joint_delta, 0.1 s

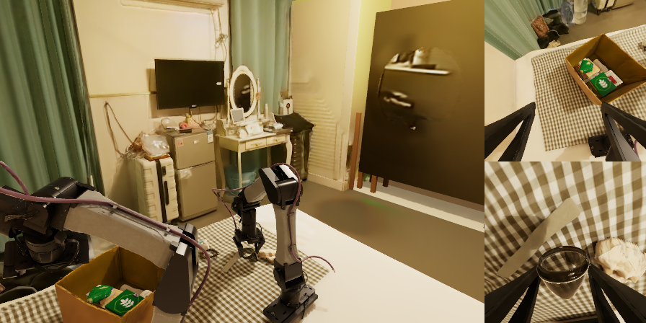R joints -16 98 57 -49 0 8, 268 -307 41, -1 0 -100, -40 -92 0, 64. L joints 45 73 100 -88 30 54, 230 340 361, 65 -6 -76, -25 -96 -13, 89. Camera -439 409 772, 68 -66 -32, -69 -72 0

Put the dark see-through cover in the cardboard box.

R500485519467500500495 L500500500500500500501
